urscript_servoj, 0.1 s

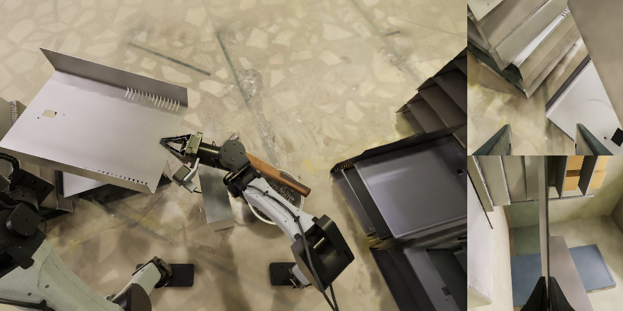R joints 39 99 68 45 -37 -79, 331 163 358, 22 96 19, -1 -20 98, 3. L joints 37 75 116 -82 -18 -14, 191 436 426, 39 67 -63, 86 -51 -1, 45. Camera 67 -17 881, 40 1 -92, -1 -100 -1
servoj([0.6725, 1.7258, 1.1906, 0.7767, -0.6542, -1.3869]) # right
rq_move(247) # right
servoj([0.6412, 1.3101, 2.0205, -1.4256, -0.3103, -0.2525]) # left
rq_move(139) # left

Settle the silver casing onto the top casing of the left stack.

servoj([0.7176, 1.7782, 1.2508, 0.7707, -0.4728, -1.4626]) # right
rq_move(255) # right
